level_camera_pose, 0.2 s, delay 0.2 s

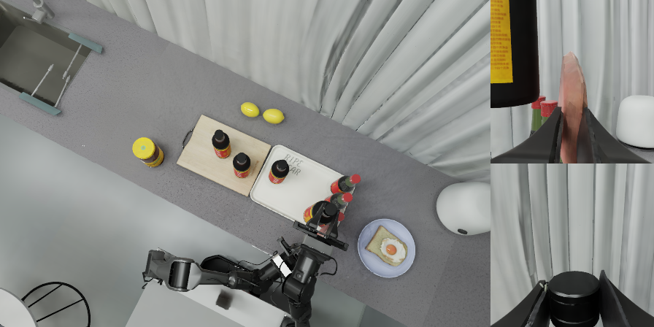R 220 914 73, 41 -6 91, 91 0 -41, 30. L 212 1155 -13, 76 -28 58, 62 8 -78, 10. Camera 1418, 0 98 21, 100 0 0
R555729268541494591591500459030 L553789247576472558562508422010

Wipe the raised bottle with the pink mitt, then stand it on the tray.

R557729267546494589589500454000 L548782257573467560564503423000
